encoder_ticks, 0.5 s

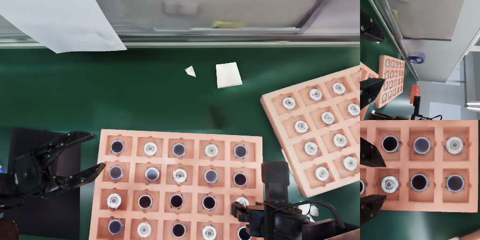R joints 40 -4 1 -132 -34 79 -30, 108 -188 106, 10 0 -100, -5 -100 -1, 48. L joints 23 17 10 -78 23 -33 -83, 246 172 262, 37 -93 -3, -93 -37 5, 63. Camera 179 5 785, 24 -2 -97, -2 -100 2
2499,1999,2059,542,1662,2942,1701,48,2313,2236,2158,1155,2310,1669,1101,63

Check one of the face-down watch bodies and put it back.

2483,1980,2081,612,1585,2904,1631,47,2295,2252,2072,1174,2353,1613,1079,63
